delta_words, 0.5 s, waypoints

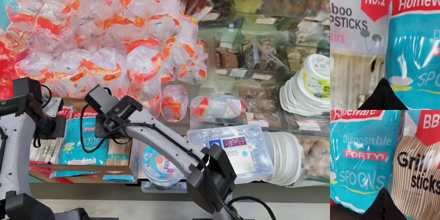R -177 693 297, -37 91 18, 93 36 9, 0. L -343 685 290, -9 98 19, 100 9 4, 0. Camera 1587, 1 88 48, 100 -1 0

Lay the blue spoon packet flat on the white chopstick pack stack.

R left 6 down 7 near 4 tipnear 1 L left 2 down 3 near 3 tipnear 1 tipleft 1
